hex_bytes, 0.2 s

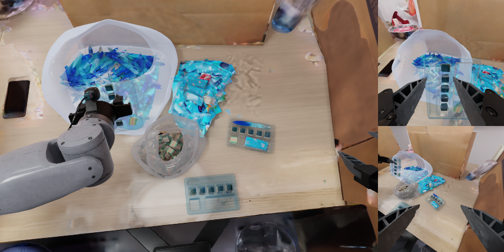R 345 518 193, -39 59 71, 87 -2 49, 82. L -215 618 353, -15 58 80, 98 -2 19, 54. Camera 848, 0 91 41, 100 0 0

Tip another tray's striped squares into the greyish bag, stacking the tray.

8008008008008008000157A78F37336BE9128C4676
